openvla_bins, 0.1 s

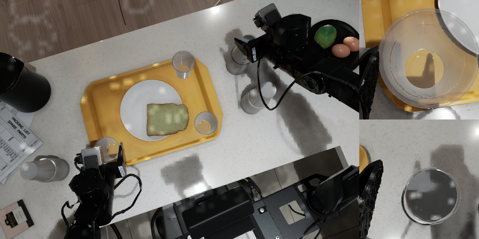R 189 -223 709, -36 -57 74, 89 -46 8, 74. L -196 85 718, -11 -65 75, 99 -15 2, 69. Camera 865, 0 -17 -99

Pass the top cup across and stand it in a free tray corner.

128 129 136 128 128 128 174 128 129 136 128 128 128 172
